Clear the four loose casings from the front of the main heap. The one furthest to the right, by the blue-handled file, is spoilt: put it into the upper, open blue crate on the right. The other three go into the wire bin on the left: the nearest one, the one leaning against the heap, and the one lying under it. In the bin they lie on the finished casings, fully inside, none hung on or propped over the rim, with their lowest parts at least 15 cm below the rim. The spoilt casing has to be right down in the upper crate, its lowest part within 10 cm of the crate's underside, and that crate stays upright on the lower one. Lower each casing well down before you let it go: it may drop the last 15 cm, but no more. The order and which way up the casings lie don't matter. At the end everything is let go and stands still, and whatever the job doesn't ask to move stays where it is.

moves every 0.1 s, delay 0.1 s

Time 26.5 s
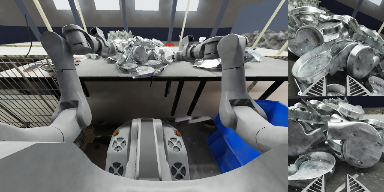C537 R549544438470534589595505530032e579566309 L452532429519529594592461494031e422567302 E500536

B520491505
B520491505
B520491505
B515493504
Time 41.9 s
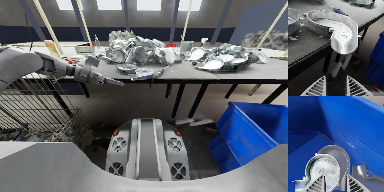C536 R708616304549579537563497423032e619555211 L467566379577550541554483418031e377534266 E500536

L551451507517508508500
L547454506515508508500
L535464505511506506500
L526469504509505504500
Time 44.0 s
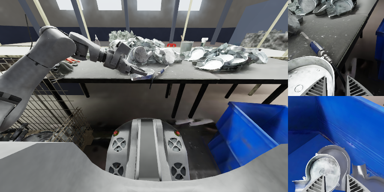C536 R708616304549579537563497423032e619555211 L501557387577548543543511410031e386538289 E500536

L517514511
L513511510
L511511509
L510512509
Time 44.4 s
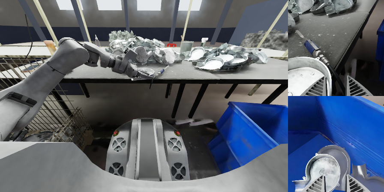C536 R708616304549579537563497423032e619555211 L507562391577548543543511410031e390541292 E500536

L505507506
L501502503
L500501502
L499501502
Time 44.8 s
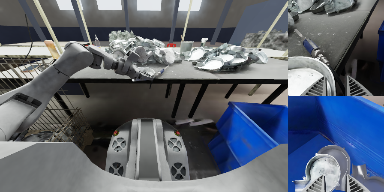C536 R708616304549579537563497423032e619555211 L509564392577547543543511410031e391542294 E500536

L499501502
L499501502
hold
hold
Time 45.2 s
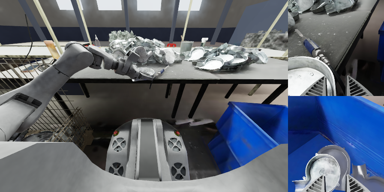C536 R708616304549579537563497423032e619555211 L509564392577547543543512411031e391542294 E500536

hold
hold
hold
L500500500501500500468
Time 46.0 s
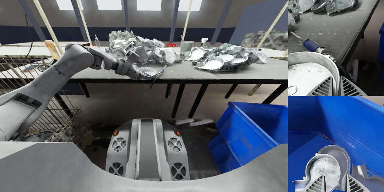C536 R708616304549579537563497423032e619555211 L508564393577547544543512411010e391542293 E500536

L500499499500500500490
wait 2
L496490496
L492482492
L483468491
L475459489502498500490
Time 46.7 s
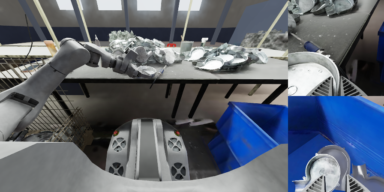C536 R708616304549579537563497423032e619555211 L505558389577547543543511410010e388541290 E500536

L457463500505492498490
L444474510508488497490
L437489515508486497490
L437494515507486497490
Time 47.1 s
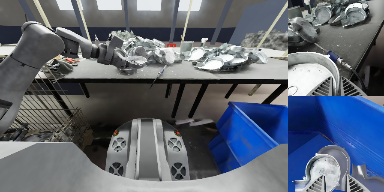C536 R708616304549579537563497423032e619555211 L484542392571538559557519420010e382540277 E500536

L436500510506485497490
L436503505506485496490
L439516490504488496491
L439523480504489497491
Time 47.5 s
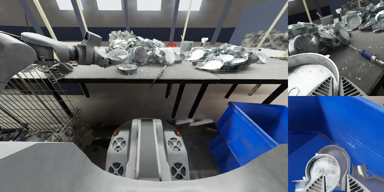C536 R708616304549579537563497423032e619555211 L456537394559526577573524436009e378546256 E500536

L450534465500493498491
L457538455498495498491
L461539452498496498491
L463540451498497498491
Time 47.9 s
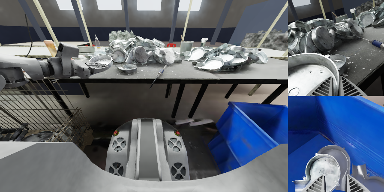C536 R708616304549579537563497423032e619555211 L437547378552524582579524443009e383557231 E500536

L460540454497496498491
L456540459496494498491
L451541466495493498491
L449541470494492498491
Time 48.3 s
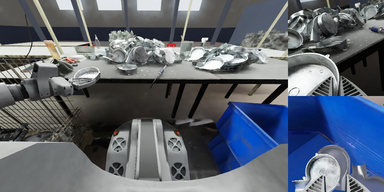C536 R708616304549579537563497423032e619555211 L421561361548526584582519447009e391562210 E500536

L443542478494490498491e518505475
L443542483493490498491e514505484
L441541488493489498491
L441541490493489498491
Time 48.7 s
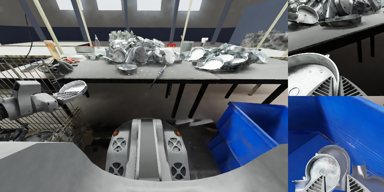C536 R708616304549579537563497423032e619555211 L399577354537533587589512457009e397563202 E500536

L441541490493490498491
L441541490493490498491
L441540490493489499491
L442540490493490499491
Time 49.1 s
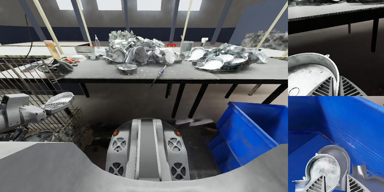C536 R708616304549579537563497423032e619555211 L376593350526541588595505470009e396562201 E500536

L442540491493490499491
L442539491493490498491
L444540491493490499491
L445541491493490499491
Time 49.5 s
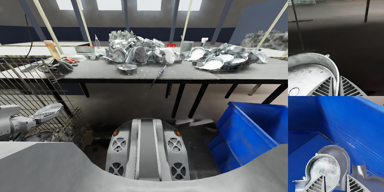C536 R708616304549579537563497423032e619555211 L353610345515549586599499483009e394561205 E500536

L448544491494490499491
L450548491494490500491e495508519
L456552490494490500491
L461553490495490500491
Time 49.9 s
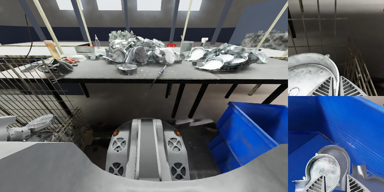C536 R708616304549579537563497423032e619555211 L334630341504557582600497497009e391563212 E500536

L465557489495491501491
L470558488495491501491
L474560488495491501491
L477562488495492501491
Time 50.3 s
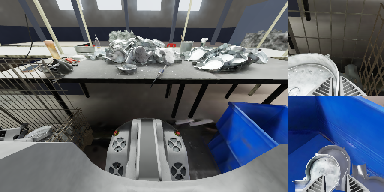C536 R708616304549579537563497423032e619555211 L322655335494564577599497510009e390567221 E500536

L480556490496493501491
L482547493497493501491
L486534496498495501491
L490524498498497501491
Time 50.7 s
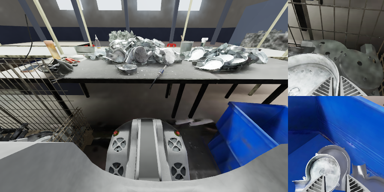C536 R708616304549579537563497423032e619555211 L316676330487568572598498520009e390570230 E500536

L494510501
L497502502
hold
hold
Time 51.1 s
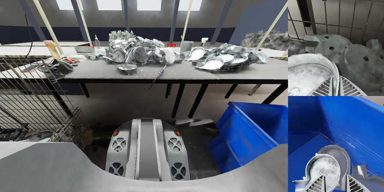C536 R708616304549579537563497423032e619555211 L315678330485568572598499521009e389570235 E500536

hold
hold
hold
hold
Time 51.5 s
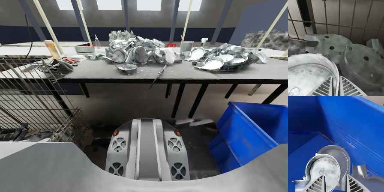C536 R708616304549579537563497423032e619555211 L315678330485568571598499521009e389570235 E500536

L500500500500500500523
L500500500500500500523
L500500500500500500519
hold
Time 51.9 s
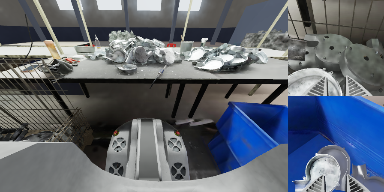C536 R708616304549579537563497423032e619555211 L315678330485568571598499521030e389570235 E500536

hold
hold
hold
L501491495
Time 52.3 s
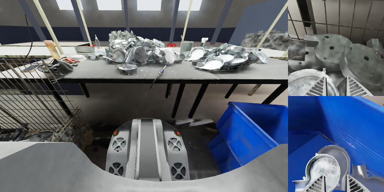C536 R708616304549579537563497423032e619555211 L315678330485568571598499521030e389570233 E500536

L502482490
L507469486501500499500
L511459486501502499500
L517453502503506499500
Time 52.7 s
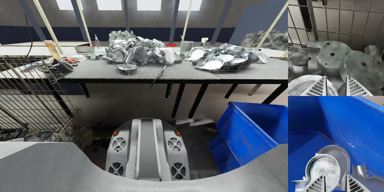C536 R708616304549579537563497423032e619555211 L315664328485567573598500520030e391569224 E500536

L523451520505509498500
L523447531507509498500
L522445533507509499500
L525445532507510499500
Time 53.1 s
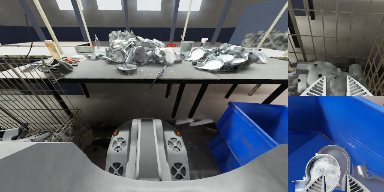C536 R708616304549579537563497423032e619555211 L324644339496560580600497507030e390566218 E500536

L527445532507510499500
L529446530506508500500
L532446529506508500500
L537447526505508500500
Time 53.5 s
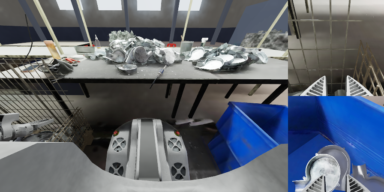C536 R708616304549579537563497423032e619555211 L335621352506553585600497495030e388563218 E500536

L539448524505507500500
L541449523505506500500
L541450522504506500500
L542449522504506500500
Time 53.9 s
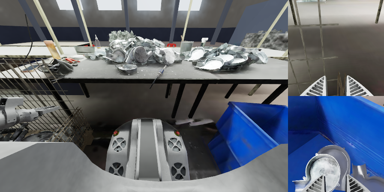C536 R708616304549579537563497423032e619555211 L350601361513548587599498486030e388562218 E500536

L542447523505506501500
L542447523505506501500
L542447522505507500500
L543448523505507500500
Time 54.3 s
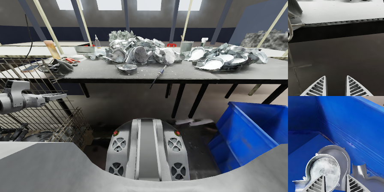C536 R708616304549579537563497423032e619555211 L367581371520542588597501477030e386561222 E500536

L543449525505506501500e494501524
L548454527504505501500e495502529
L550455530504505501500
L553462532503505500500
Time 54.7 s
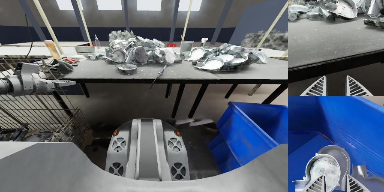C536 R708616304549579537563497423032e619555211 L385564382526538589596503471030e383560232 E500536

L553467533503504500500
L555474535503503501500
L556479536503502501500
L556484537
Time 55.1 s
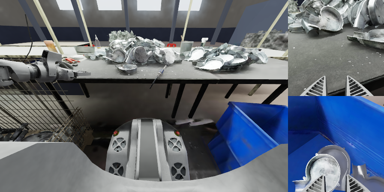C536 R708616304549579537563497423032e619555211 L406557397529537588594505467030e383560249 E500536

L556488538e507500547
L558489536501501499500e509496548
L555491535500501500500
L560487526499503501500
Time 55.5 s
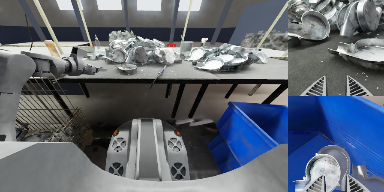C536 R708616304549579537563497423032e619555211 L429556412529538588594506466030e387560268 E500536

L565484517498504502500
L567482504497505503500
L566481495496506504500
L552481492495504505500e497452533
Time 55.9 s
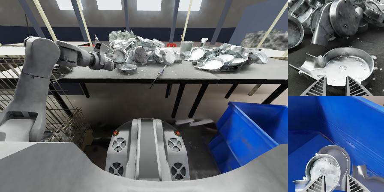C536 R708616304549579537563497423032e619555211 L458554414534544583591507459030e392554287 E500536

L543479492496503505500e502455532
L529479496499502504500
L523483497500502502500
L515492497e500483507
